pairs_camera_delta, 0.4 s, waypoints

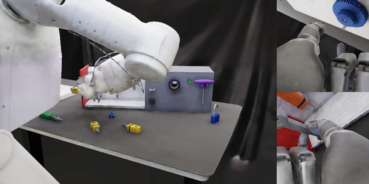R -177 -4 1093, 10 -1 99, 99 -5 -10, 10, tips -39 -91 192, -37 -105 191, -23 -77 97, -3 -80 91, 15 -86 82. L -523 -86 1422, 63 74 23, 0 -30 96, 42, tips -46 74 199, -44 123 199, -20 77 100, 0 78 93, 19 82 85. Camera 397, 0 -96 -29

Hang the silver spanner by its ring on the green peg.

R: position x=+102 y=+11 z=-30 rotation rx=+2.6 ry=+6.9 rz=+0.3 grip=-10 middle middle_x=+0 middle_y=+0 middle_z=+0 little little_x=+0 little_y=+0 little_z=+0 | L: position x=+0 y=+0 z=+0 rotation rx=+0.1 ry=+0.0 rz=+0.2 grip=+3 thumb thumb_x=+0 thumb_y=+0 thumb_z=+0 index index_x=+0 index_y=-1 index_z=+0
